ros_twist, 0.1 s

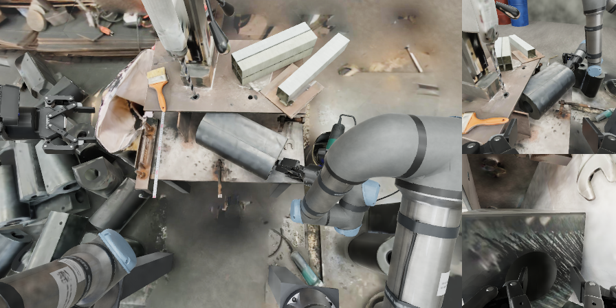R 449 -213 56, 31 87 -39, -15 -36 -92, 56. L 429 282 366, 27 -82 -50, -95 -31 0, 82. Camera 213 -112 893, 30 8 -95, 10 -99 -5

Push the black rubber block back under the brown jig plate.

right_twist: {linear: {x: 0.000, y: 0.000, z: 0.000}, angular: {x: 0.00, y: -0.02, z: 0.03}}
right_gripper: {position: 0.057}
left_twist: {linear: {x: 0.000, y: 0.000, z: 0.000}, angular: {x: 0.00, y: 0.00, z: 0.00}}
left_gripper: {position: 0.082}
